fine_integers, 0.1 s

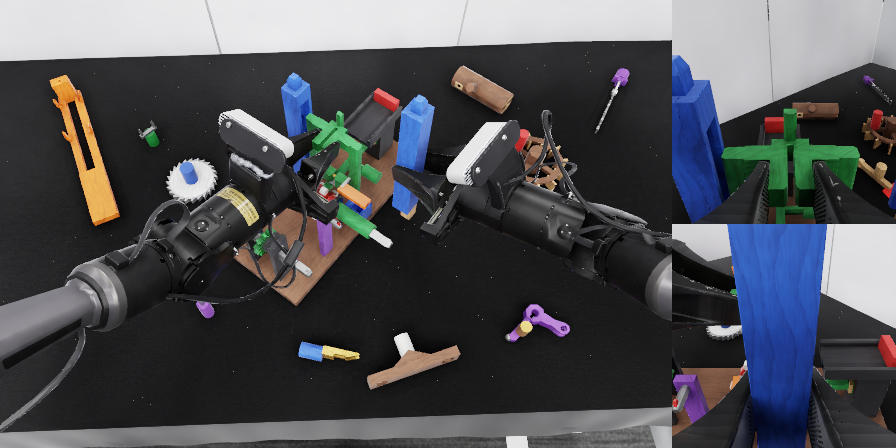R 351 -89 175, 61 74 -26, 77 -64 0, 24. L 382 12 176, 74 -62 -25, -64 -77 -2, 23. Camera 2 -3 704, 47 0 -88, -4 -100 -2
35117,-8883,17523,-19498,-9152,-14837,2380,38249,1225,17605,20691,-7691,16085,2267

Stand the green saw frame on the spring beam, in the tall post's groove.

35142,-8893,17528,-19496,-9130,-14854,0,38156,1214,17115,20761,-7732,15977,0
